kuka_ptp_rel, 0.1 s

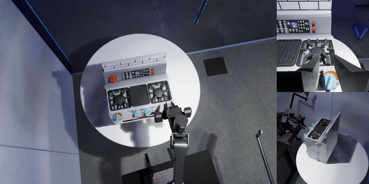R joints -17 105 129 -49 -10 -5, 487 -123 450, 90 -10 -42, -11 -99 -1, 23. Camera 268 105 1545, 28 -8 -96, -27 -96 0

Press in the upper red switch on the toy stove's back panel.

PTP_REL {A1 0.04, A2 0.15, A3 0.15, A4 -0.05, A5 -0.15, A6 0.04}
GRIP(23.6)
